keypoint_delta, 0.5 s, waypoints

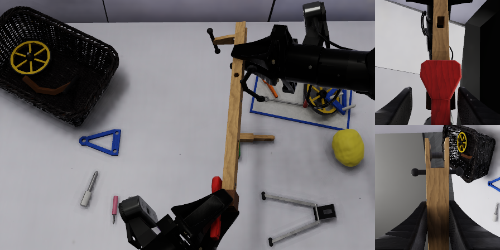R 86 620 393, -89 32 34, 29 95 -12, 18. L 48 607 147, 78 -14 61, -27 -95 12, 43. Camera 931, 0 92 40, 100 0 0

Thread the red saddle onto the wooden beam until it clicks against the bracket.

R500500500505517498495483502 L507495499496500501495492505
